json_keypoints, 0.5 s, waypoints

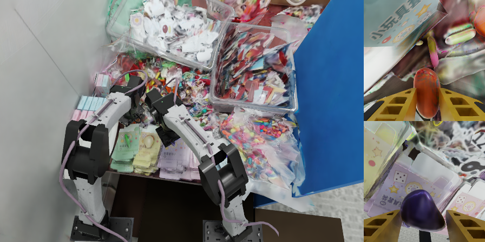R 318 -14 118, -1 -12 -99, 53 -84 10, 46. L 421 186 47, 11 22 -97, 75 -66 -7, 22. Camera 37 -32 914, 40 0 -91, 3 -100 2
{"right": {"points": [319.3, 0.1, 237.5, 300.6, 13.4, 115.1, 336.0, -42.3, 121.6]}, "left": {"points": [408.3, 159.5, 163.0, 437.0, 172.7, 45.3, 405.6, 200.3, 48.2]}}

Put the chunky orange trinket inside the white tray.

{"right": {"points": [296.1, 2.7, 204.1, 274.7, 20.0, 83.2, 295.8, -38.7, 87.2]}, "left": {"points": [408.0, 161.5, 159.1, 434.4, 176.2, 41.4, 405.3, 201.4, 44.3]}}
